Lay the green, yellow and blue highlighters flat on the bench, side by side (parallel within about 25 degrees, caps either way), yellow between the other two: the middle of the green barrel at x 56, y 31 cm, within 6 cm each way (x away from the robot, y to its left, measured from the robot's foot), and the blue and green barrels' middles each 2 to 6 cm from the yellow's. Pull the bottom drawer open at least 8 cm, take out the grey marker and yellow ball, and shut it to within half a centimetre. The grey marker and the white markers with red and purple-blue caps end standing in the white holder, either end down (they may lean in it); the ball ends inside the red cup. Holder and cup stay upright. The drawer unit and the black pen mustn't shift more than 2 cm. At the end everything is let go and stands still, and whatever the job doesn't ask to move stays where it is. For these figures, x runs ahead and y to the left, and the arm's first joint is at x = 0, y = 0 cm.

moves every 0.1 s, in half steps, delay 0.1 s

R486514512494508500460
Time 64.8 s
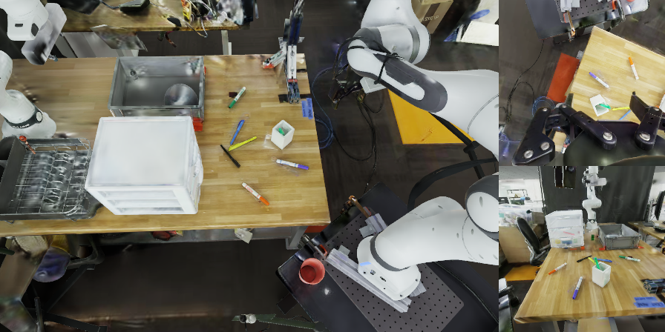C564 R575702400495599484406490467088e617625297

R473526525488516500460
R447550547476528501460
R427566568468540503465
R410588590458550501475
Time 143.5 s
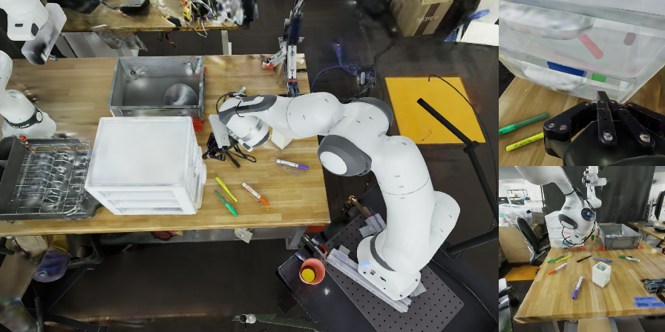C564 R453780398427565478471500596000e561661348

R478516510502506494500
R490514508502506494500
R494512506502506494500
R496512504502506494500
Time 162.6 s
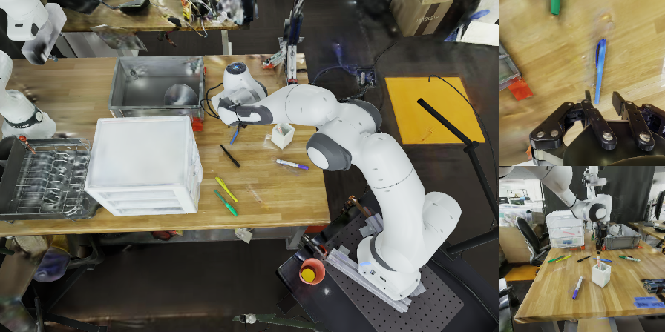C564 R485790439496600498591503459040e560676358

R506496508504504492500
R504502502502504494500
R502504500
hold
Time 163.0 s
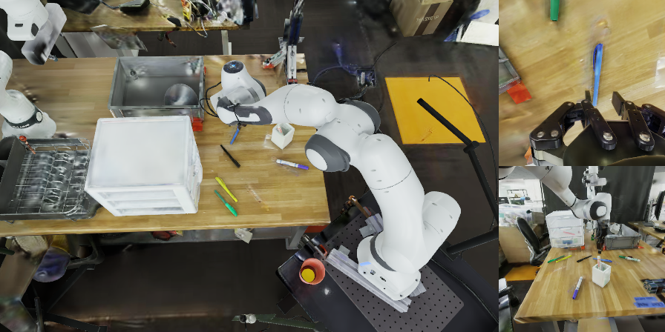C564 R486789440500600500591500458040e559676358

hold
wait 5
R500512500
R498528502
R496554504
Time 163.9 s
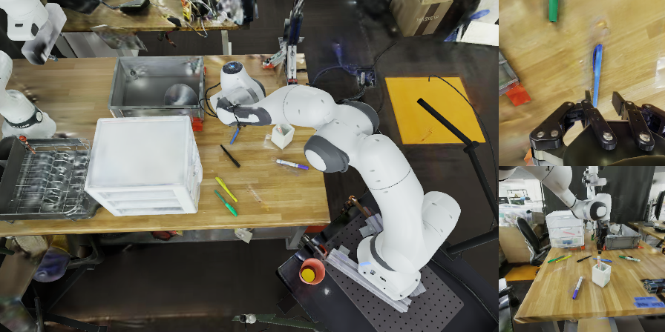C564 R486790441501600500591499458040e558677358

R494576508
R492580508
R490574510
R490556512
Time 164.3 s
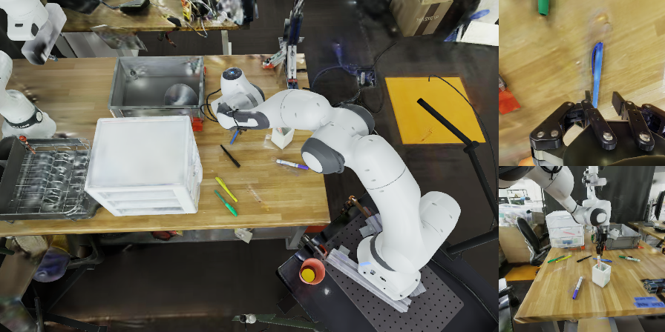C564 R487799440502600499591497458040e557682359

R488536510502498506500
R488524510502498506500
R490518508502498506500
R490514508502498506500
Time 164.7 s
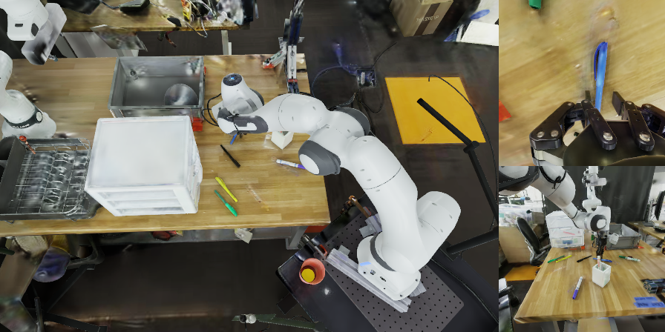C564 R487805440503600499591497458040e556687360

R492514506502498506500
R492514506502498506500
R492512506
R492512506502498506460
R492512506502498506460
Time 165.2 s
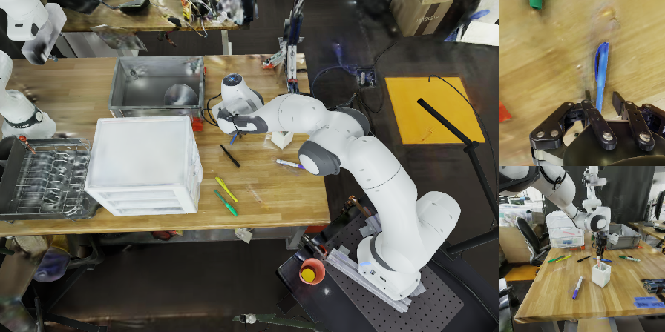C564 R486806440502600499591498458038e556687360

R496512504500498504463
R504512500498498502472
R508514498498498500481
R510512496498498498490
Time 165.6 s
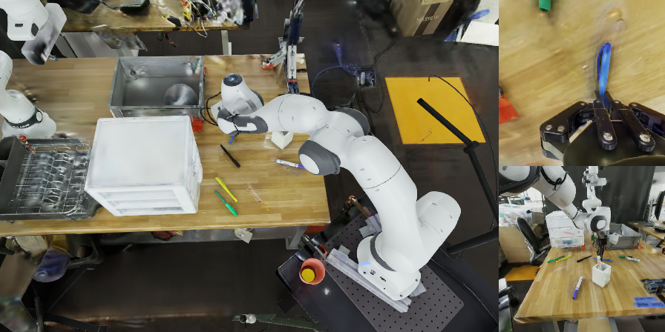C564 R485805441500600501591501458010e557688360

R510512496498498498490
R510512496498498498490
R510512496
R510512496
R510500494
R512486494
R512470482498510498490
R513452470498520498490
R513440446498540498490
R512428424498558498490
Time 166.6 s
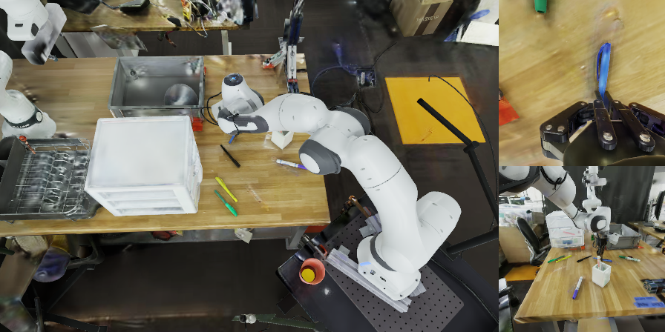C564 R485805441500600500588500453009e557686360

R510432398500576500490
R511438380500590500490
R517450368500600500490
R523458363500604500490
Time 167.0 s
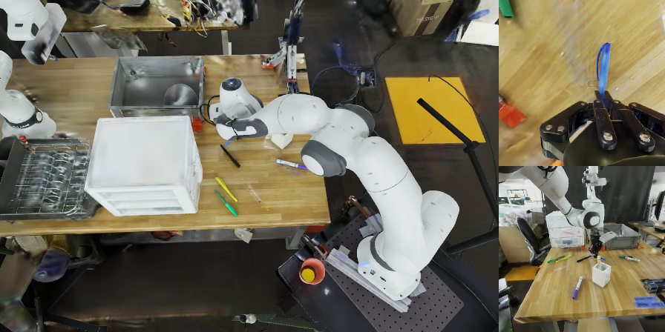C564 R483800430500600500567500426010e555676354

R527462365500606500490
R531464367500608500490
R531466371500608500490
R529466373500610502490
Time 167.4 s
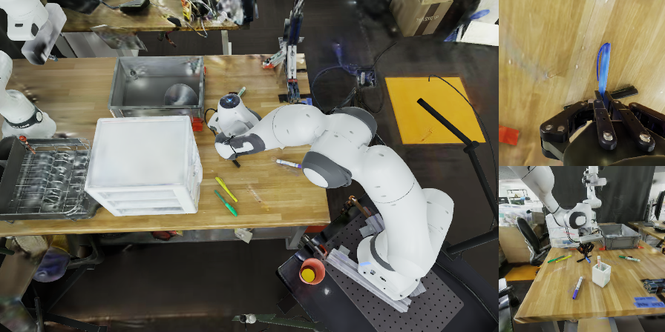C564 R483800412501600500523500403010e552667343

R527468375500610502490
R525468375500610502490
R525474379500608502490
R524478381502606504490
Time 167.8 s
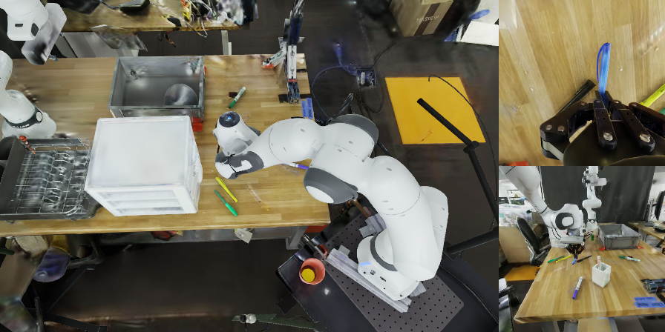C564 R484800395502600500471500404010e550661332

R524486395502596504490
R524494409500586504490
R523500434500568504490
R521502456500552504490
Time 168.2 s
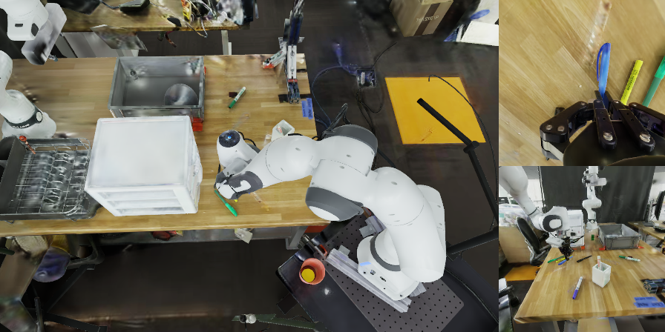C564 R484803380502600500433501425010e548658323

R519500476500534504490
R516500490500524504490
R512498498500516502490
R510498498500512502490
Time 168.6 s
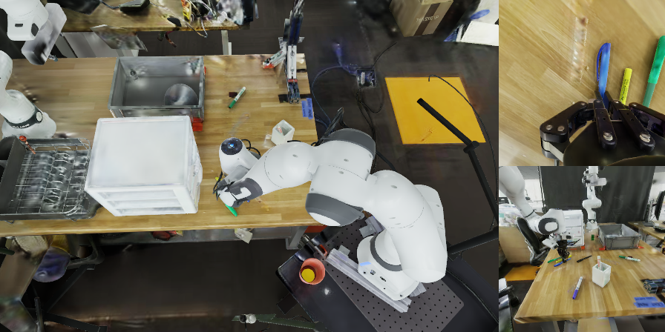C564 R486805375501600500424501436010e548658321

R510498498500510502490
R510500498500510502490
R510500498500510502490
R510500498500510502490
R510500498500510502490
R510500498500510502490
R510500498500510502490
R510500498500510502490
R510500498500508502490
R510500498500508502490
R506496498500508502490
R500492498500508502490
R500490498500508502514
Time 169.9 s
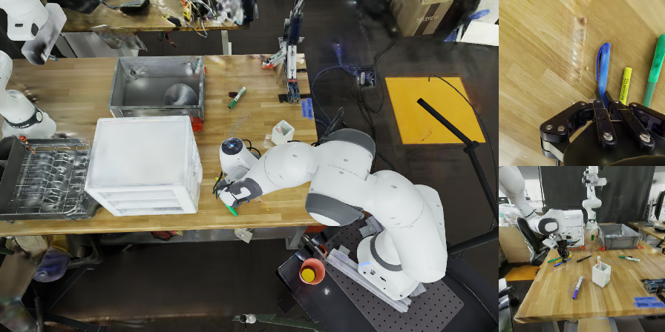C564 R486805376501600500423501436010e547658321

R500490498500508502513
R502478500500508500513
R504464500500508500505
R516444508496502494500
